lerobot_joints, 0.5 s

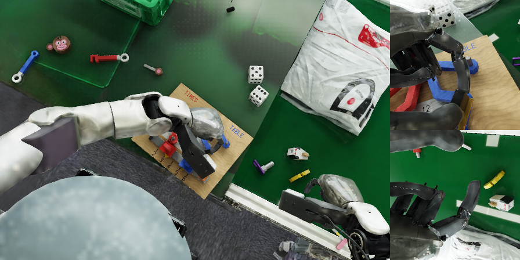R joints -38 -51 45 -97 16 40 6, 365 -287 144, -26 17 -95, 90 40 -17, 36, tips 93 96 104, 39 147 135, 15 103 70, -4 109 76, -20 104 68. L joints -51 2 -68 -52 -31 -25 -7, 374 -9 72, -32 -19 -93, -71 70 10, 14, tips 91 -111 95, 40 -134 130, 15 -102 70, -3 -112 70, -17 -107 70. Camera 141 -94 1157, 24 13 -96, 47 -88 0
{"right_j1.pos": -37.7, "right_j2.pos": -51.2, "right_j3.pos": 44.8, "right_j4.pos": -97.1, "right_j5.pos": 16.0, "right_j6.pos": 40.4, "right_j7.pos": 6.0, "right_grip.pos": 40, "right_thumb_x.pos": 93.2, "right_thumb_y.pos": 96.2, "right_thumb_z.pos": 104.3, "right_index_x.pos": 39.4, "right_index_y.pos": 147.4, "right_index_z.pos": 135.4, "right_middle_x.pos": 14.8, "right_middle_y.pos": 103.2, "right_middle_z.pos": 69.6, "right_ring_x.pos": -3.6, "right_ring_y.pos": 108.7, "right_ring_z.pos": 76.2, "right_little_x.pos": -19.6, "right_little_y.pos": 104.4, "right_little_z.pos": 68.1, "left_j1.pos": -50.6, "left_j2.pos": 1.6, "left_j3.pos": -67.6, "left_j4.pos": -51.9, "left_j5.pos": -31.0, "left_j6.pos": -25.5, "left_j7.pos": -6.8, "left_grip.pos": 16, "left_thumb_x.pos": 91.4, "left_thumb_y.pos": -111.2, "left_thumb_z.pos": 94.9, "left_index_x.pos": 40.0, "left_index_y.pos": -133.7, "left_index_z.pos": 130.0, "left_middle_x.pos": 15.2, "left_middle_y.pos": -101.6, "left_middle_z.pos": 70.0, "left_ring_x.pos": -2.6, "left_ring_y.pos": -112.0, "left_ring_z.pos": 70.2, "left_little_x.pos": -17.0, "left_little_y.pos": -107.0, "left_little_z.pos": 70.0}

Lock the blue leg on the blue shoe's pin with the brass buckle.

{"right_j1.pos": -37.7, "right_j2.pos": -51.2, "right_j3.pos": 44.8, "right_j4.pos": -97.1, "right_j5.pos": 16.0, "right_j6.pos": 40.4, "right_j7.pos": 6.0, "right_grip.pos": 45, "right_thumb_x.pos": 93.1, "right_thumb_y.pos": 96.6, "right_thumb_z.pos": 104.3, "right_index_x.pos": 39.4, "right_index_y.pos": 146.7, "right_index_z.pos": 135.2, "right_middle_x.pos": 14.8, "right_middle_y.pos": 103.2, "right_middle_z.pos": 69.7, "right_ring_x.pos": -3.6, "right_ring_y.pos": 108.7, "right_ring_z.pos": 76.2, "right_little_x.pos": -19.6, "right_little_y.pos": 104.4, "right_little_z.pos": 68.1, "left_j1.pos": -51.0, "left_j2.pos": 0.9, "left_j3.pos": -67.9, "left_j4.pos": -50.3, "left_j5.pos": -31.0, "left_j6.pos": -25.4, "left_j7.pos": -7.0, "left_grip.pos": 0, "left_thumb_x.pos": 91.4, "left_thumb_y.pos": -111.1, "left_thumb_z.pos": 95.0, "left_index_x.pos": 40.0, "left_index_y.pos": -133.7, "left_index_z.pos": 130.0, "left_middle_x.pos": 15.2, "left_middle_y.pos": -101.6, "left_middle_z.pos": 70.1, "left_ring_x.pos": -2.6, "left_ring_y.pos": -112.0, "left_ring_z.pos": 70.2, "left_little_x.pos": -17.0, "left_little_y.pos": -107.0, "left_little_z.pos": 70.0}
